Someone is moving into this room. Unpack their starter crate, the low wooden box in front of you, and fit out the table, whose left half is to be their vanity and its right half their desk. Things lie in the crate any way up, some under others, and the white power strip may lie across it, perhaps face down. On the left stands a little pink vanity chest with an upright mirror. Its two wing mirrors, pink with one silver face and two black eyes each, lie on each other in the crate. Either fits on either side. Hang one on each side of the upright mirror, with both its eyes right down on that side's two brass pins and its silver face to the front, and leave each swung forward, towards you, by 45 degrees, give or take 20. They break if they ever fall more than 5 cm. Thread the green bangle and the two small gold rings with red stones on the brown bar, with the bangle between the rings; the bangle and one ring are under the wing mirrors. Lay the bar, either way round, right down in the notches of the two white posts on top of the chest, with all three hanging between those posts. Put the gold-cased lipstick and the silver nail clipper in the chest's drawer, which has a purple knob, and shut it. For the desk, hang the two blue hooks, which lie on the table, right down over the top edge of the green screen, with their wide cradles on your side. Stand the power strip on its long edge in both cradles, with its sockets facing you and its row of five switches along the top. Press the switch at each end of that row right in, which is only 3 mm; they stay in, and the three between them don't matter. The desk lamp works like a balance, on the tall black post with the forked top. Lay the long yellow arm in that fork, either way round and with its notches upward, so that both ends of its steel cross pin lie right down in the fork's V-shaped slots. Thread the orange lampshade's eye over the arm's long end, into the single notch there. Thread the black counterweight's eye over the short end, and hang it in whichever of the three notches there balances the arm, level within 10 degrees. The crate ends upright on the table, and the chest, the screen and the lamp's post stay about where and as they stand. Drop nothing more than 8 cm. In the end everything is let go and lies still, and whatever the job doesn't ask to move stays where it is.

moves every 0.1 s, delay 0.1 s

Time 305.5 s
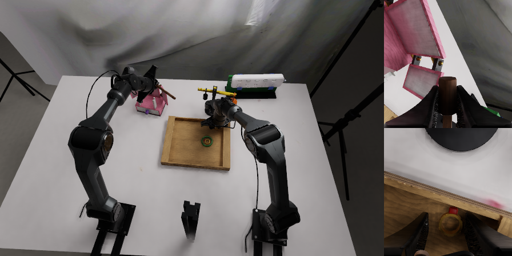C559 R532729388495598518598501521030 L464681414529571564547431555017

R497499499500499500478
R496499498500499500478
R496499499500499500478
R496476498
R497452498
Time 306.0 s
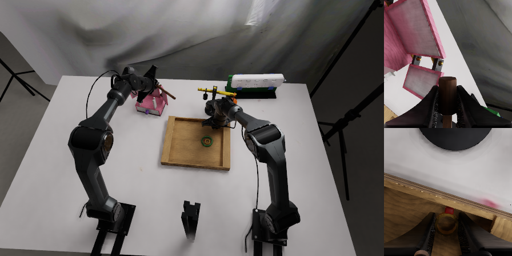C559 R533729388496598517598501521023 L464681414529571564547431555017

R492448499504505506490
R484450503509510512490
R475462504511515517490
R470471502510518519490
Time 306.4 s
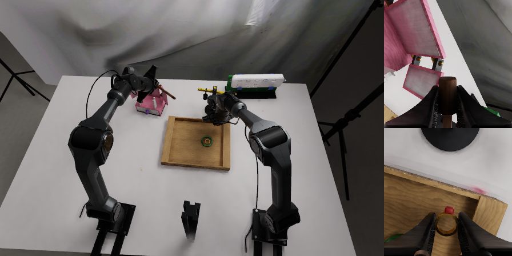C559 R533718386494598519599503516023 L464681414529571564547431555017

R465474501510518520490
R464473501511518521490
R463471502511518522490
R463470502511518522490
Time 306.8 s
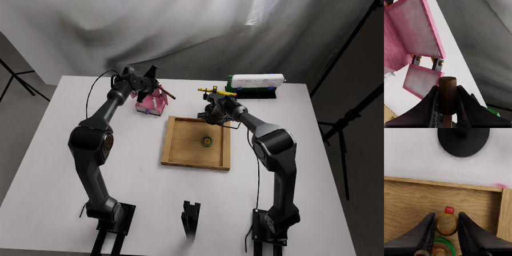C559 R525713385483594529598519498023 L464681414529571564547431555017

R464469502511517523490
R465469502511517523490
R466468502510516524490
R467467502509516525490
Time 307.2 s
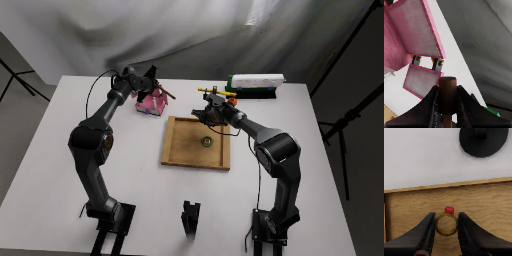C559 R516708385472586542591538482023 L464681414529571564547431555017

R469466502509515525490
R470466502509515526490
R472465501508514526490
R473464501508513527490
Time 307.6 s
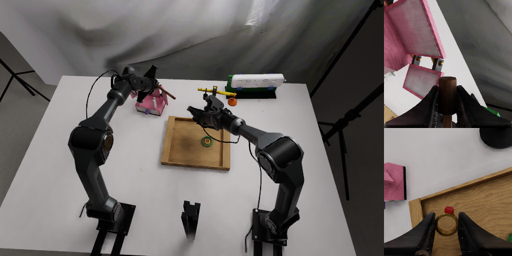C559 R507703384462575554575559471023 L464681414529571564547431555017

R476463502508512527490
R477462502508511527490
R479462502507510528490
R481461502506510529490
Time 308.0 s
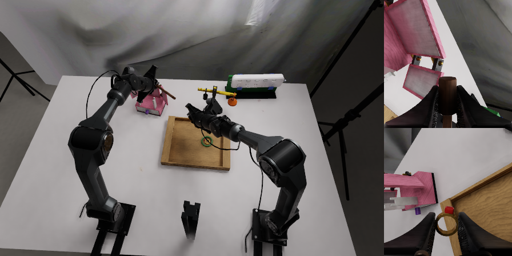C559 R501697384454561564555577466023 L464681414529571564547431555017

R482461503505508529490
R483460503506506528490
R483460503506506529490
R484460502506505529490
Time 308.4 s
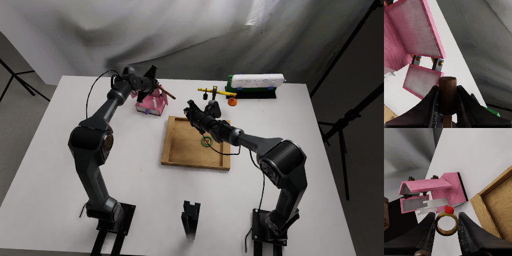C559 R497691385447546571528589464023 L464681414529571564547431555017

R484462504505505530490
R485465506504504530490
R487472507503503525490
R488479506502502519490
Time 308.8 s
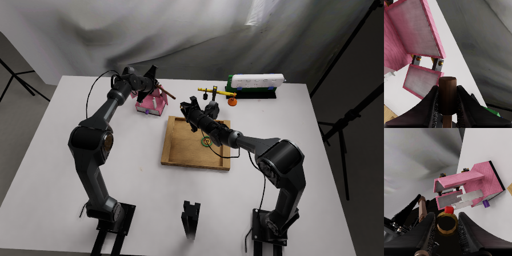C559 R493683387442526577499594467023 L464681414529571564547431555017

R489483505503501515490
R489482505503501514490
R489480506504501515490
R491479505504501512490
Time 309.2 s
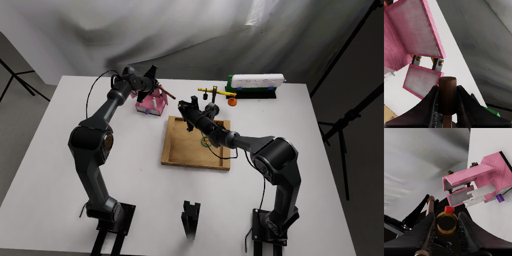C559 R491683389440519578487593467023 L464681414529571564547431555017

R494480503504500509490
R496482502503500506490
R496483502503501505490
R496483502503500504490
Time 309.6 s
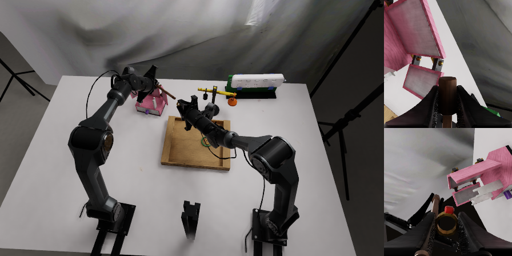C559 R490682389440516578482593467023 L464681414529571564547431555017

R497483502503500504490
R498486501503500504490
R499490500502500503490
R499493500
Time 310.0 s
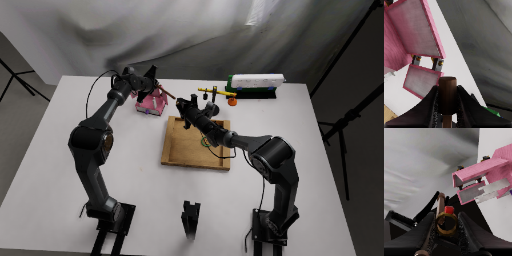C559 R489680390439513578480593469023 L464681414529571564547431555017

R499495500
R500497500
R500498500
hold
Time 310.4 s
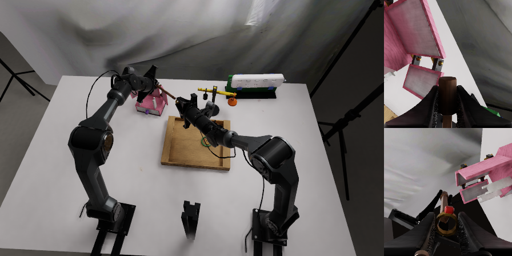C559 R489679390439512578479593470023 L464681414529571564547431555017

hold
R496497502
R492496503
R493498503
R496504501
R499510501498500497490
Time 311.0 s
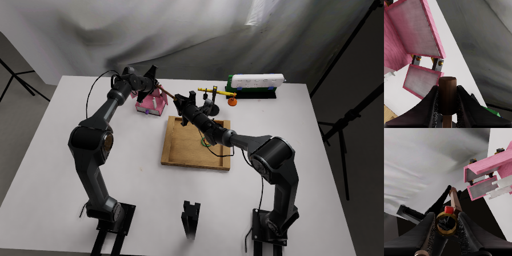C559 R487675391439508579476593472023 L464681414529571564547431555017

R500511501498500497490
R500511501498500497490
R500510500499500497490
R500509500
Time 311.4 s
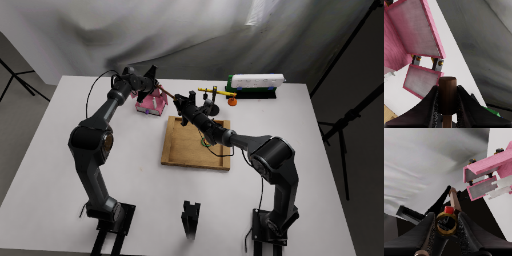C559 R487675391439509579476593471023 L464681414529571564547431555017

R498507502
R497505503
R495503504
R495501504
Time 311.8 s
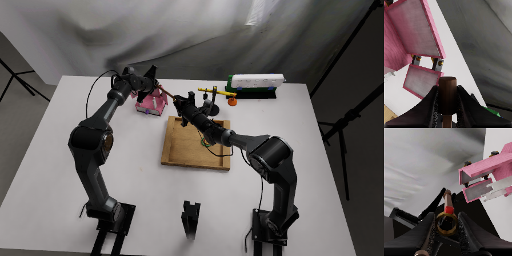C559 R486677391439511579479593470023 L464681414529571564547431555017

R494500504
R493500505
R493500505
R496500503
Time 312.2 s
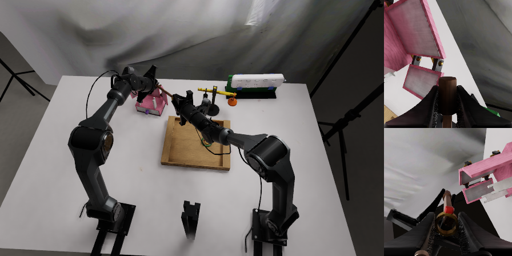C559 R485677393439511578479593470023 L463681414529571564547431555017

R498500501
hold
hold
R495501504
R491503509
